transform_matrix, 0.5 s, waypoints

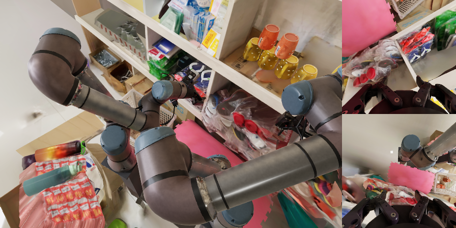R 253 -344 1077, 0 0 -100, -1 100 0, 88. L 433 66 918, 75 -30 -59, 57 74 35, 88. Camera -248 -144 1723, 49 28 -82, 49 -87 0
right matrix: -1.000 -0.011 -0.003 0.253 -0.011 1.000 0.005 -0.344 0.003 0.005 -1.000 1.077; gripper: 0.088
left matrix: -0.332 0.573 0.749 0.433 0.600 0.741 -0.301 0.066 -0.728 0.350 -0.590 0.918; gripper: 0.088

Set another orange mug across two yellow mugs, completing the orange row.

right matrix: -1.000 -0.011 -0.003 0.254 -0.011 1.000 0.005 -0.344 0.003 0.005 -1.000 1.077
left matrix: -0.642 0.421 0.640 0.472 0.523 0.851 -0.035 0.162 -0.560 0.312 -0.767 0.764; gripper: 0.087
